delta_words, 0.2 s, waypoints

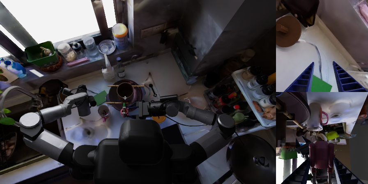R -45 1029 240, -87 49 1, 0 0 -100, 49. L -385 1112 412, -39 73 57, 37 -44 82, 43. Camera 1263, 1 94 34, 100 -2 0

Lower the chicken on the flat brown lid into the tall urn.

R right 0 close 27 L left 49 down 27 near 24 tipaway 4 ccw 5 open 2
